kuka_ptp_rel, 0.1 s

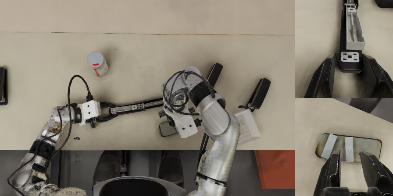R joints -100 -35 114 35 13 -86 71, 212 -119 59, -41 -19 -89, -41 91 0, 24. L joints -18 50 -27 10 -29 -6 -56, 243 85 9, 19 -88 -43, -98 -22 1, 29. Camera 153 -2 855, 16 -3 -99, 3 -100 3

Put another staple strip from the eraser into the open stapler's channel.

R: PTP_REL {A1 1.43, A2 1.00, A3 -1.22, A4 1.59, A5 -1.34, A6 -0.54, A7 0.08}
R: GRIP(22.9)
L: GRIP(0.0)
